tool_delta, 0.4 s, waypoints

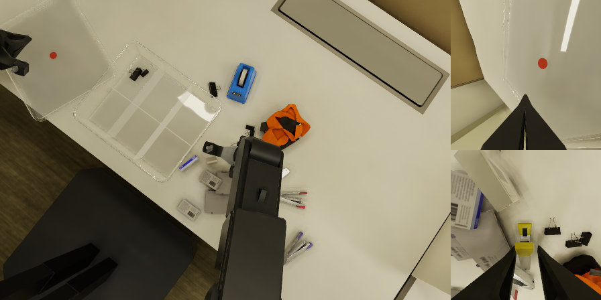R 53 812 66, 0 100 1, 29 -1 96, 35. L -515 779 386, 42 71 56, -43 70 -57, 0. Camera 832, 0 99 12, 100 0 0

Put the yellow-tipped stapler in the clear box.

R500500501500500500499 L500500500500500500500
